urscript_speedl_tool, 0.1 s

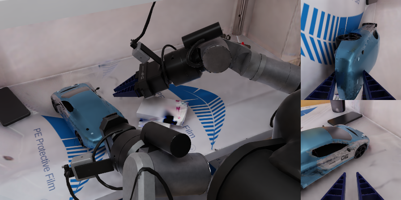R -93 510 665, -93 38 1, 1 0 100, 20. L -102 503 499, -48 46 75, -26 -89 38, 46. Camera 553, 0 63 78, 100 0 0

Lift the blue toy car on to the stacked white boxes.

speedl(in_tool([0.000, 0.000, 0.000, 0.00, 0.00, 0.00]), a=5) # right
rq_move(206) # right
speedl(in_tool([0.129, -0.004, -0.005, 0.01, -0.54, 0.26]), a=5) # left
rq_move(248) # left
